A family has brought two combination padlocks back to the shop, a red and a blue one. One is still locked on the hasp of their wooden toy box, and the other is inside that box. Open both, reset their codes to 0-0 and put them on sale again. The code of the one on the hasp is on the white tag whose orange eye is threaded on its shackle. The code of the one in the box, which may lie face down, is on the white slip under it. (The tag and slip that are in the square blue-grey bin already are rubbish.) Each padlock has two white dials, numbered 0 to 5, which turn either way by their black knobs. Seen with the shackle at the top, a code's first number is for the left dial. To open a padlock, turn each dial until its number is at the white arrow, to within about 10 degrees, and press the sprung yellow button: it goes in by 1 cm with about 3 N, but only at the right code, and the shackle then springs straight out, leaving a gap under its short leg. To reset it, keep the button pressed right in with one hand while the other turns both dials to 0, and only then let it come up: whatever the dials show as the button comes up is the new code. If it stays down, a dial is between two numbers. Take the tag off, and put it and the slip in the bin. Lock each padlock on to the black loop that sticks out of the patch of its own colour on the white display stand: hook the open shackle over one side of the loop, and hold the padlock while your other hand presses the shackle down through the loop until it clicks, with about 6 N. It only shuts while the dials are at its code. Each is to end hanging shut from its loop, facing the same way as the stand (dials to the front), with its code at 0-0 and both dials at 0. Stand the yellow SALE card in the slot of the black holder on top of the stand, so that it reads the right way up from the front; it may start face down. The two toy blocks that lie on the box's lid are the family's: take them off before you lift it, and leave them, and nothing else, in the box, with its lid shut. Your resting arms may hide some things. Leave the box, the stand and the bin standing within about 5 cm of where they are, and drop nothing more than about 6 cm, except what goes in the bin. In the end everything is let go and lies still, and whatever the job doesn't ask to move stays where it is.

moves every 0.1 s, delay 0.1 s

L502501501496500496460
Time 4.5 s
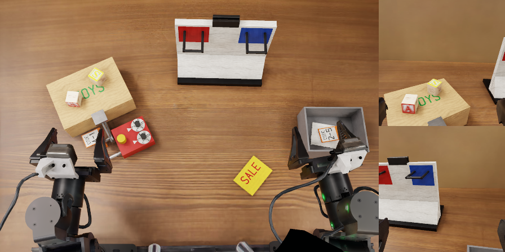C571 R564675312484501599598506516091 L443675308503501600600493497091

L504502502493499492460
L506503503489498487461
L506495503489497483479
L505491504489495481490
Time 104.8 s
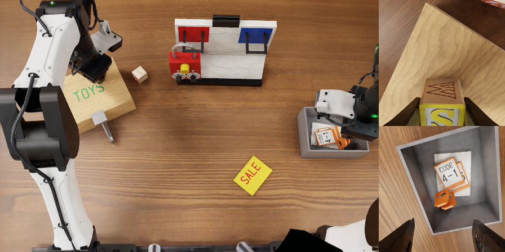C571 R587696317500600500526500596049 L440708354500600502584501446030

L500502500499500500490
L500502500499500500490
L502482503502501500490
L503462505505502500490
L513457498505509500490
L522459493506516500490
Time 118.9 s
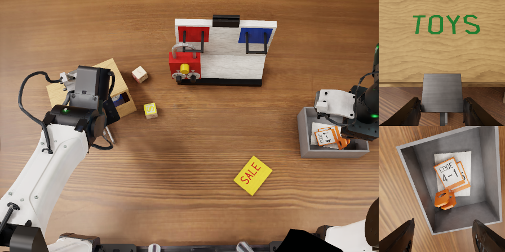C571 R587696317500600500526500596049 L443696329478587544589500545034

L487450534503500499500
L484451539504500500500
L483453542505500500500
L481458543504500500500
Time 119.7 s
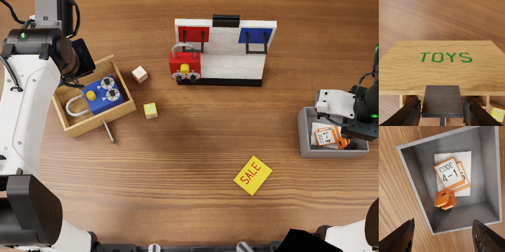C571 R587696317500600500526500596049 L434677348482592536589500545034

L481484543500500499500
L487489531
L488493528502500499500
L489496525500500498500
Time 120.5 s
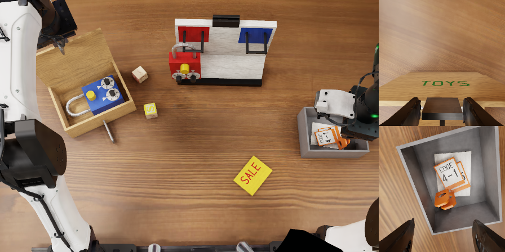C571 R587696317500600500526500596049 L426673364484594532589500545034

L494501515500500499500
L495501512
L495501512
L496504508500499499500
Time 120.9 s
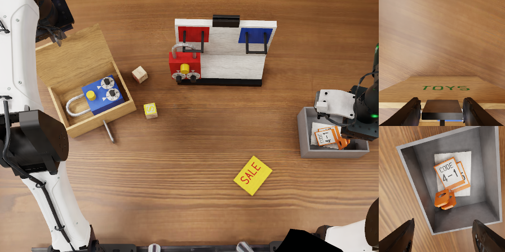C571 R587696317500600500526500596049 L424674367485594531589500545034

L498507504499499499500
L499507502
L499507502
L499507502
L499507502
L499507502
L499507502
L499507502
L499507502
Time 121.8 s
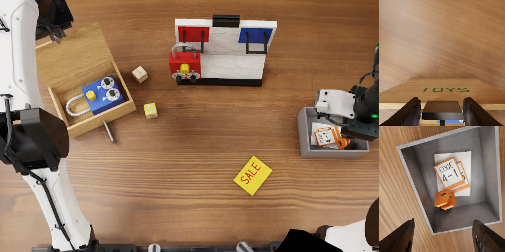C571 R587696317500600500526500596049 L424674368485594531589500545034

L499506501
L499506501
L500506500
L500506499
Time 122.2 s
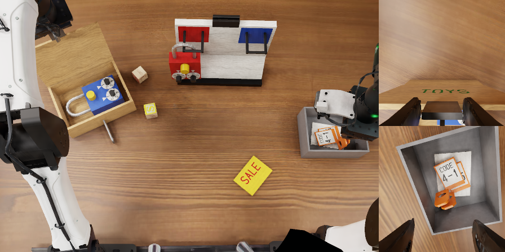C571 R587696317500600500526500596049 L423674368485594532589499545034

L501506498
L501506498
L501505498
L501505498
L501505498
L501505498
L501505498
L501505498498500500522
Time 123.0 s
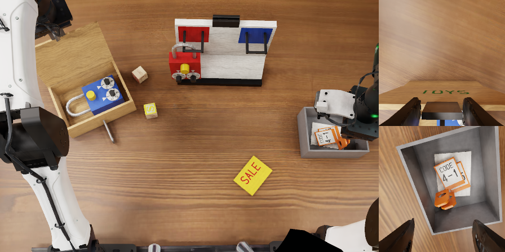C571 R587696317500600500526500596049 L423674369485594532589499546034

L501505498498500500522
L501502498499500500512
L504501498
L504501498
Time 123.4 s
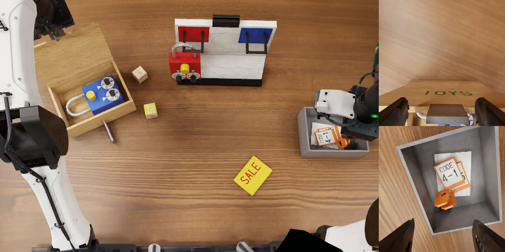C571 R587696317500600500526500596049 L422675368485594531589500546054

L503501498
L505494490500501501500
L508487483502500501500
L511476474505500503500
L514465469509500505500
L515461464510501506537
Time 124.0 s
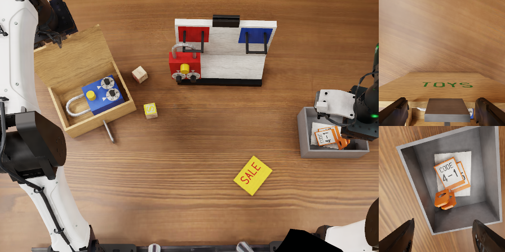C571 R587696317500600500526500596049 L426676361486595529589499546055

L515455461511502507537
L509453471512502506517
L507461471510503505500
L507474467507504505500
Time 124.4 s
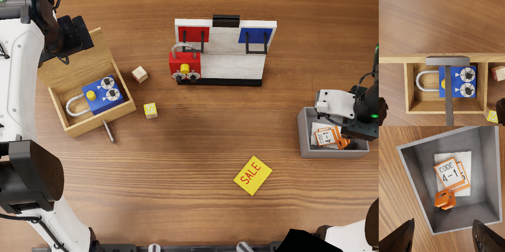C571 R587696317500600500526500596049 L430673351486594531590499544091

L509481462505505504500
L511482463505507504500
L511483464505508503500
L512486465504509503500
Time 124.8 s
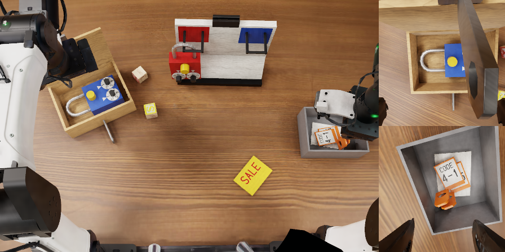C571 R587696317500600500526500596049 L433677337487596525591502541091

L515492470502511501500
L519498474500513500500
L517497481501512500500
L518502490499513499500
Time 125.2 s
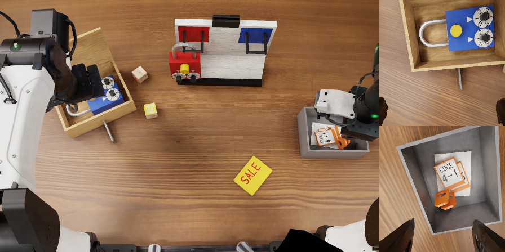C571 R587696317500600500526500596049 L438684327490598517594504533091

L519508498498514498500
L518509502497514498500
L518511515496514498500
L518507528498514498500
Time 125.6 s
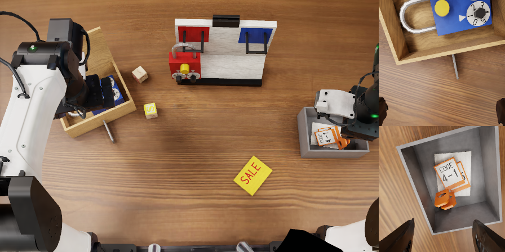C571 R587696317500600500526500596049 L443692326494600507597504522091

L516498534502512498500
L515493539503512498500
L514491543504511498500
L512491539504510498500
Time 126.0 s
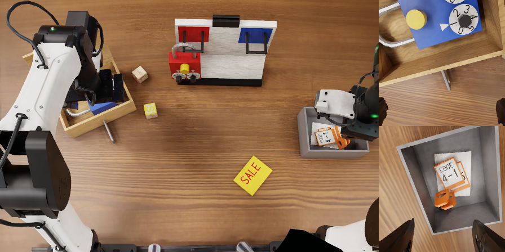C571 R587696317500600500526500596049 L446699336498600499599502514091

L511489531505509498500
L509484526506508499500
L508479522507528499500
L507478516508549499500
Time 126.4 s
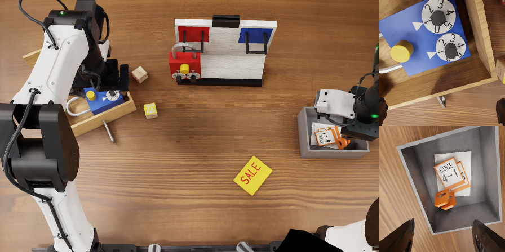C571 R587696317500600500526500596049 L448703342500600495600501505091

L506478512508566499500
L505477512508574499500
L505477512508578499500
L505477512509580499500
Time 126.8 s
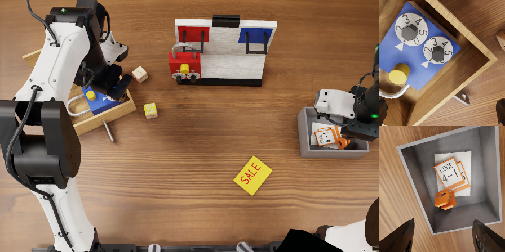C571 R587696317500600500526500596049 L448703342500600495584497446091

L499480520509559499500
L495481526508538500500
L493482527508521500500
L494486520507512500500
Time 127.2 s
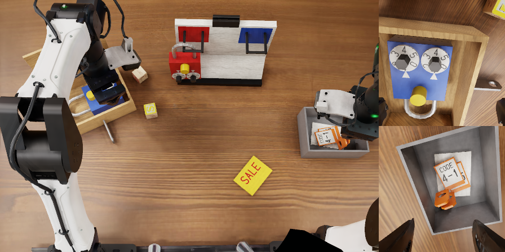C571 R587696317500600500526500596049 L448704346501600495550495414091

L493488515507506500500
L494488513507504500500
L495488513507503500500
L496489513507503500500
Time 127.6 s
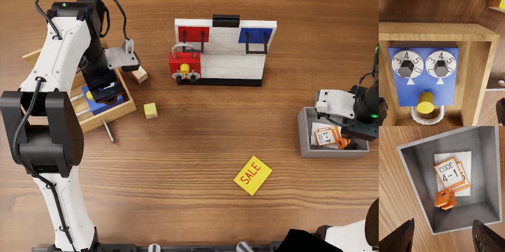C571 R587696317500600500526500596049 L446706346501600493547494412091

L496489511507502500500
L497484513508502500500
L497479513508502500500
L497479512508502500500
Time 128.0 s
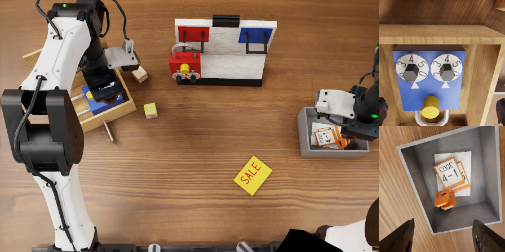C571 R587696317500600500526500596049 L446708347501600494547494412091

L498479512508502500500
L498479512508501500500
L497479512508501500500
L498479512508501500500
L498479512508501500500
L498480511508501500500
L498482508506501500500
L499485506505501500500
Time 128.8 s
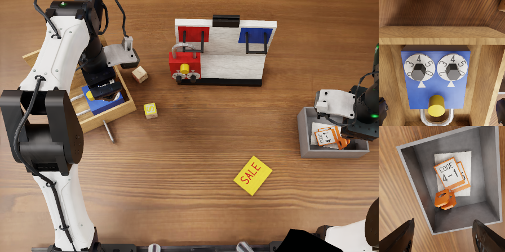C571 R587696317500600500526500596049 L446706349501600497546497411091

L500486504504501501500
L500490502
L500494500
hold
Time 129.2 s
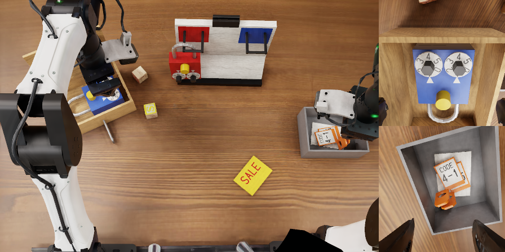C571 R587696317500600500526500596049 L446703351501600501546501411091

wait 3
L499500505501500500500
L497500509502500500500
L496503512
L495509511
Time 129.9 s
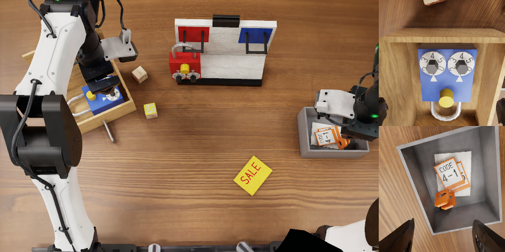C571 R587696317500600500526500596049 L445700353501600504545503411091

L494515509
L493521506497500500500
L494525501495500500500
L495526497494499500500
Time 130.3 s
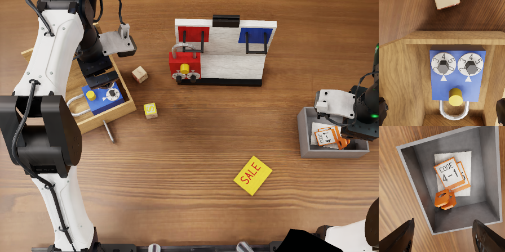C571 R587696317500600500526500596049 L445700355501600506545505411091

L498523493495499500500
L501521489496499500500
L501520487496499500500
L502515486496499500500
